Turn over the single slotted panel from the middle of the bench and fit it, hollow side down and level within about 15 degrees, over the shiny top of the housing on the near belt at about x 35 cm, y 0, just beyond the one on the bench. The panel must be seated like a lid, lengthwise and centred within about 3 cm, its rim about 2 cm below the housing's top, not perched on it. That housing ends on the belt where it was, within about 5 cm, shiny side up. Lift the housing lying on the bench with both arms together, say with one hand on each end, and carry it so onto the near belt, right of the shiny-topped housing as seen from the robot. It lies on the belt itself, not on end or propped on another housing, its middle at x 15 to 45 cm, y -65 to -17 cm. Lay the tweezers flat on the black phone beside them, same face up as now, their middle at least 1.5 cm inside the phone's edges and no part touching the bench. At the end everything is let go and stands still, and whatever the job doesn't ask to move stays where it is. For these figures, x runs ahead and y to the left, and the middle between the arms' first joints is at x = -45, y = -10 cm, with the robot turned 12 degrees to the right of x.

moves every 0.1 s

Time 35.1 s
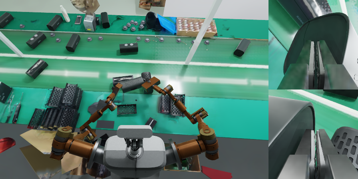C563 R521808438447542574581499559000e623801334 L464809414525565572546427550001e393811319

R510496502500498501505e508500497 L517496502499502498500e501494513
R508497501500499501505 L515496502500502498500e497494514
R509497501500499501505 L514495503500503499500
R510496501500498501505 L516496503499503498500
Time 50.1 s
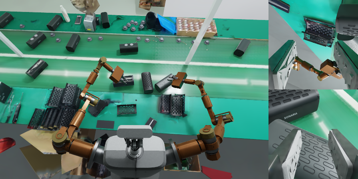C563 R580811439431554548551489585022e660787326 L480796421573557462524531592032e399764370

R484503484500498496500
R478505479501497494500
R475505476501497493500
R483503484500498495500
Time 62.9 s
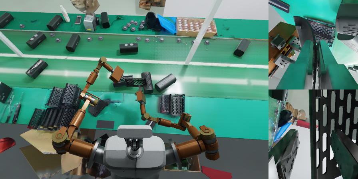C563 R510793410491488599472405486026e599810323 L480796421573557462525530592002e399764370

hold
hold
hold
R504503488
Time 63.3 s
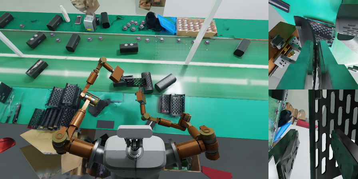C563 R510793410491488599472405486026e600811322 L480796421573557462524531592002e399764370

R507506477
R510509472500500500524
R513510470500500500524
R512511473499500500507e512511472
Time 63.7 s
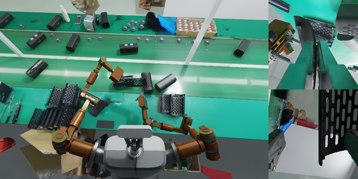C563 R514797398491489599471405487050e604814315 L480796421573557462524531592002e399764370

R507507484e506509477
R507506488500500500534
R508506488500500500534
R508507488500500500515
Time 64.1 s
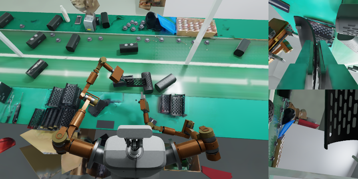C563 R517799393491489599471405487084e607816308 L480796421573557462524531592002e399764370

R507506490e505505483
R505504492e504505482
R504504494
R503503495
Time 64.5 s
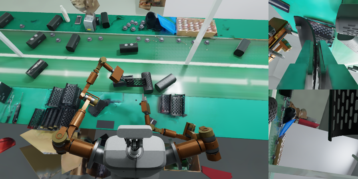C563 R519801390491489599471405487084e609818302 L480796421573557462524531592002e399764370

R503502496
R503502496
R502502496e501503488
R502502496e500503487
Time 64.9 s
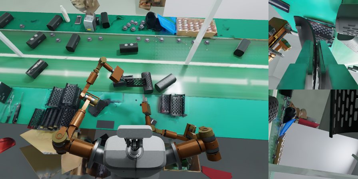C563 R520802388491489599471405487084e610818300 L480796421573557462524531592002e399764370

R502502497
hold
hold
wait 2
L502501501e501500500
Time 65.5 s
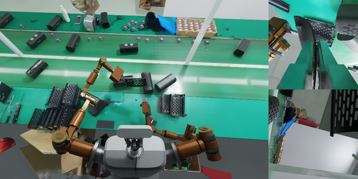C563 R521802387491489599471405487084e610819298 L480796421573557462524531592002e399765370

L505504502503500497499e502504498
L511508504508501494499e501513493
L515513505512500492499e502519490
L519515507516499490499e502525486
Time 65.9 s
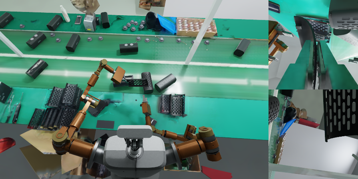C563 R521802387491489599471405487084e610819298 L484799423577555468527519595002e399769368

L519516509518499489499e502527483
L520516511521498488499e503530479
L518515514524497488499e503533475
L514513516527495488499e503535471
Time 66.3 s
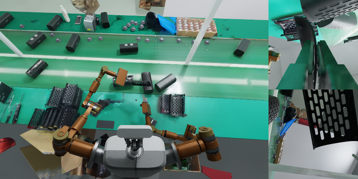C563 R521802387491489599471405487084e610819298 L493806429588546490523476594002e401783358

L508511519528492489499e502537467
L500509521530490490499e503537463
L491507523531487492499e503536460
L481506524530485495499e503534458
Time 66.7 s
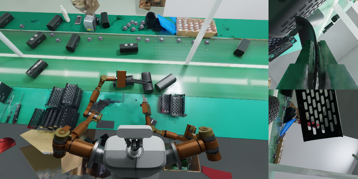C563 R521802387491489599471405487084e610819298 L493808438593532519506438578002e401797344

L470505523530483498499e503531457
L460503522529481501499e503529456
L451505519526480504499e503525456
L445504515524479506499e503521458
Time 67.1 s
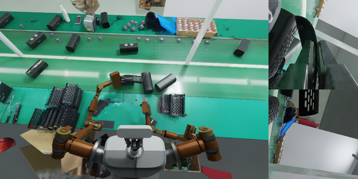C563 R521802387491489599471405487084e610819298 L474809449580515558490408538002e403809325

L440504510522479508499e503519458
L439505505518480510499e503515461
L441505502515481510499e502512465
L446504498512483509499e502509470
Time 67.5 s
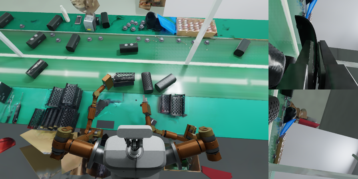C563 R521802387491489599471405487084e610819298 L449810452559506581498400509002e403815310

L455504496509487508499e502507476
L467503496506490506499e502504483
L481501497503494503499e501502490
L493501499e500501496
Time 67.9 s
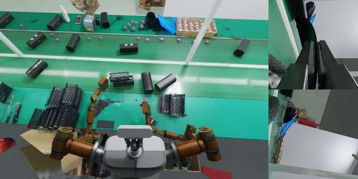C563 R521802387491489599471405487084e610819298 L437811451548504588505400501002e404817303

hold
hold
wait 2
L500506500
L500512500
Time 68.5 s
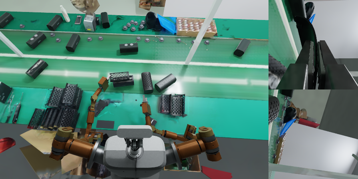C563 R521802387491489599471405487084e610819298 L437812451548503588504400501002e403817302

L499514500e479501499
L499514500e474501500
L498512499
L499511499
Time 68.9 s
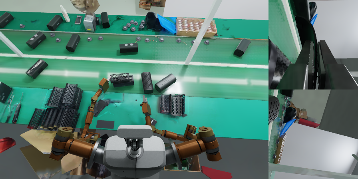C563 R521802387491489599471405487084e610819298 L437818451548503588505400501002e396818302

L500513500
L499515500499501499499e482499503
L499514500e481499503
L498513500
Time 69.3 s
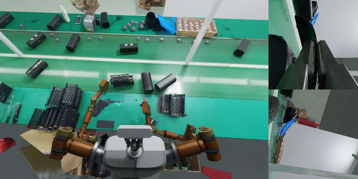C563 R521802387491489599471405487084e610819298 L436823451548503587504400501002e391817303

L500512500
L500510500
L500508500e494499501
L500504500500500500525e493499501
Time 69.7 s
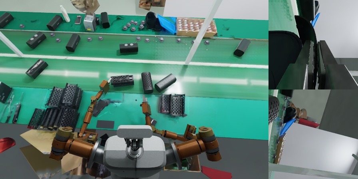C563 R521802387491489599471405487084e610819298 L437826451549503587503400502002e391817303

L499502500500500501525
L500500500500500500511
hold
hold
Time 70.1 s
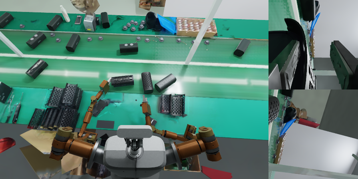C563 R521802387491489599471405487084e610819298 L437827451549503587504400501026e389817304

hold
L494503499498500501500
L489505499496500503500
L486506498495500504500
L486506498495500504500
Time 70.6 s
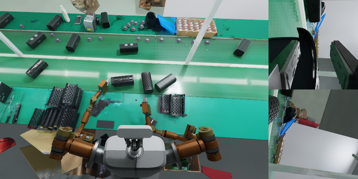C563 R521802387491489599471405487084e610819298 L433829450548510587506401508026e384817303

L487506498496500503500
L493503499498500502480
L498501500499499500480
L500500500500500500495
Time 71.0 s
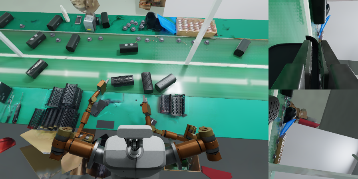C563 R521802387491489599471405487084e610819298 L430830450548514587509401511004e383817303

Le494499501
hold
hold
hold
L506500501
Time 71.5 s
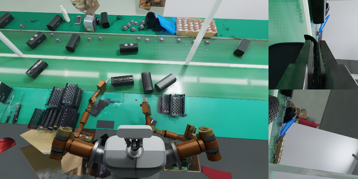C563 R521802387491489599471405487084e610819298 L430830450548514587509401511002e383817303

L512500502
L515500502
L509500501
L509500501
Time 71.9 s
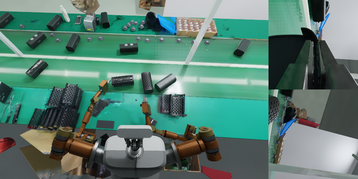C563 R521802387491489599471405487084e610819298 L435830450548514587509401511002e387817304

L513500502
L512499502
L508499501e498499502
L503499500e493499502
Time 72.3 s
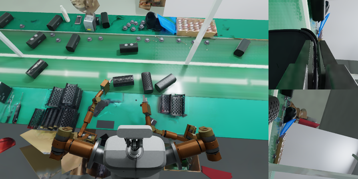C563 R521802387491489599471405487084e610819298 L438830451548513587509401510002e389817304

L496496499500500500508
L490491499500500500508
L486476498500500500535
L482463497500500500533
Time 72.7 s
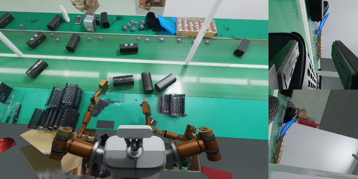C563 R521802387491489599471405487084e610819298 L434823450548514587509401511035e389817303

L482456497501500500540
L484454498500500500540
L491473499500500501524
L498491500501500501506e492499501
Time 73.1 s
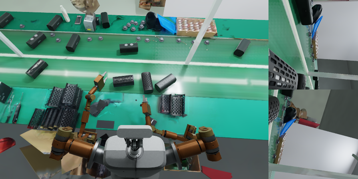C563 R521802387491489599471405487084e610819298 L429808450548513587508401510083e390817304

Le491499500
hold
hold
hold
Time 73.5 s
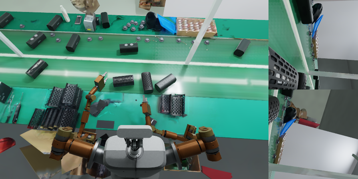C563 R521802387491489599471405487084e610819298 L429808450548513587509401510084e388817304

hold
hold
hold
hold
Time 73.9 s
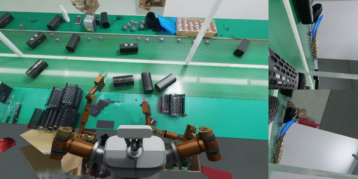C563 R521802387491489599471405487084e610819298 L429808450548513587509401510084e388817304

hold
hold
hold
hold
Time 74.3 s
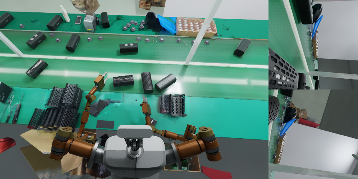C563 R521802387491489599471405487084e610819298 L429808450548513587509401510084e388817304

hold
hold
hold
hold
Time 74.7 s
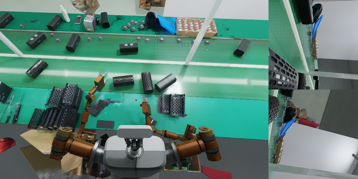C563 R521802387491489599471405487084e610819298 L429808450548513587509401510084e388817304

done
